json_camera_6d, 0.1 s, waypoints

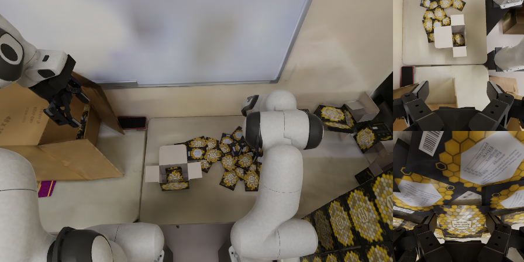R 266 134 1204, -36 88 30, 85 44 -30, 71. L -339 -55 675, 29 53 80, 2 83 -55, 85. Camera 1097, 1 -55 -84
{"right": {"position": [0.266, 0.134, 1.204], "rotation": [0.397, -0.152, 0.905, 0.846, 0.443, -0.297], "gripper": 0.071}, "left": {"position": [-0.339, -0.055, 0.675], "rotation": [0.957, -0.173, -0.234, 0.015, 0.832, -0.554], "gripper": 0.085}}

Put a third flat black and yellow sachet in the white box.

{"right": {"position": [0.237, 0.115, 1.156], "rotation": [0.389, -0.242, 0.889, 0.872, 0.408, -0.271], "gripper": 0.057}, "left": {"position": [-0.340, -0.054, 0.675], "rotation": [0.960, -0.162, -0.228, 0.010, 0.834, -0.552], "gripper": 0.085}}
